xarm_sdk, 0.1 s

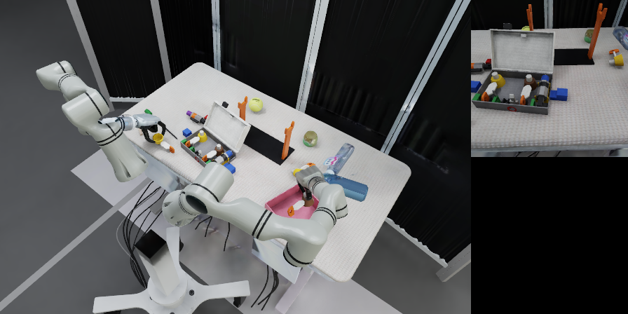R 368 -340 104, -24 -5 -97, 57 80 -18, 17, tips -15 99 106, -32 115 132, -29 87 77, -41 86 60, -60 81 54. L 262 322 40, 2 -63 -78, 100 2 0, 41, tips 19 91 117, 42 124 140, 36 84 80, 49 85 63, 64 81 53. Camera -328 -574 1150, 50 40 -77, 63 -78 0
right.set_servo_cartesian([367.9, -340.4, 104.0, -169.2, -9.4, 142.5])
right.set_gripper_position(139)
right.move_thumb(-14.8, 98.6, 106.2)
right.move_index(-31.9, 115.3, 132.3)
right.move_middle(-28.6, 86.9, 77.5)
right.move_ring(-40.9, 86.0, 60.1)
right.move_little(-59.9, 80.9, 54.4)
left.set_servo_cartesian([261.7, 321.6, 39.6, 179.8, 38.8, 91.2])
left.set_gripper_position(345)
left.move_thumb(18.5, 90.6, 117.0)
left.move_index(42.3, 124.2, 140.0)
left.move_middle(35.6, 84.3, 80.5)
left.move_ring(48.6, 85.3, 63.4)
left.move_little(64.2, 81.1, 53.3)

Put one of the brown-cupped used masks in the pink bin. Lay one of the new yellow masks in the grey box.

right.set_servo_cartesian([365.2, -359.1, 93.6, -169.0, -9.4, 142.2])
right.set_gripper_position(0)
right.move_thumb(-14.8, 98.6, 106.3)
left.set_servo_cartesian([261.7, 321.6, 39.6, 179.8, 38.9, 91.2])
left.set_gripper_position(0)
left.move_thumb(18.6, 90.6, 117.0)
left.move_index(42.3, 124.1, 140.0)
